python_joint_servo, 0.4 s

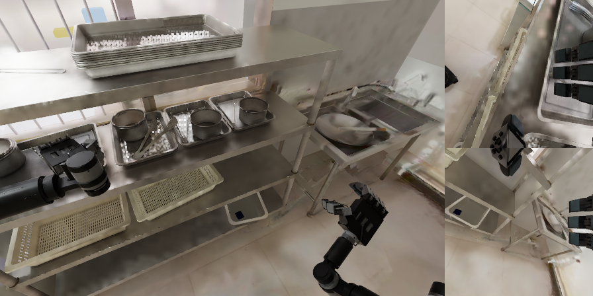R joints 105 -70 -124 -34 95 -92 -12, 530 -472 9, 64 21 -74, -20 97 10, 114, tips -112 -40 144, -162 -174 131, -136 -195 131, -109 -214 123. L joints -130 -37 -29 104 28 -116 94, 582 511 132, -3 -8 -100, 1 100 -8, 87, tips -111 52 140, -138 149 137, -113 169 137, -88 188 129. Torso joints 244. Base. Head 0 43. Camera 42 -1 747, 73 0 -68, 0 -100 1
right.servo_j([1.832, -1.214, -2.164, -0.596, 1.657, -1.606, -0.218])
right.gripper.move(0.114)
right.move_thumb(-0.112, -0.040, 0.144)
right.move_index(-0.162, -0.174, 0.131)
right.move_middle(-0.136, -0.195, 0.131)
right.move_ring(-0.109, -0.214, 0.123)
left.servo_j([-2.266, -0.648, -0.508, 1.821, 0.489, -2.021, 1.634])
left.gripper.move(0.087)
left.move_thumb(-0.111, 0.052, 0.140)
left.move_index(-0.138, 0.149, 0.137)
left.move_middle(-0.113, 0.169, 0.137)
left.move_ring(-0.088, 0.188, 0.129)
torso.move(0.244)
base.move(0.000, 0.000, 0.000)
head.move(0.000, 0.749)

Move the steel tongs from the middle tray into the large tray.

left.gripper.move(0.086)
left.move_thumb(-0.111, 0.051, 0.140)
left.move_index(-0.139, 0.150, 0.137)
base.move(0.007, -0.018, -0.040)
